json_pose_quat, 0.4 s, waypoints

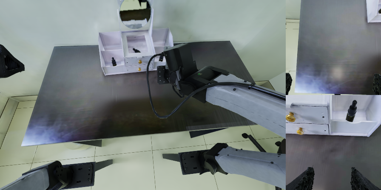R 369 -139 152, 72 6 -69, 8 -100 -1, 45. L 275 326 325, 51 0 -86, 2 -100 0, 94. Camera 55 1 568, 44 -8 -90, -9 -99 4
{"right": {"position": [0.369, -0.139, 0.152], "rotation": [0.017, -0.919, -0.034, -0.393], "gripper": 0.045}, "left": {"position": [0.275, 0.326, 0.325], "rotation": [0.000, -0.965, -0.008, -0.263], "gripper": 0.094}}

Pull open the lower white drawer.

{"right": {"position": [0.415, -0.057, 0.082], "rotation": [0.014, -0.887, -0.028, -0.460], "gripper": 0.044}}
